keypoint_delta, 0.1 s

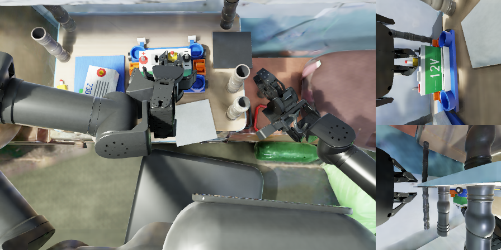R 229 724 271, -61 0 79, 0 -100 0, 28. L -42 606 275, 6 54 84, -100 1 7, 25. Camera 730, 0 99 16, 100 0 0

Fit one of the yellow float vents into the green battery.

R500500500500500500500500500 L512500500494502495472502503
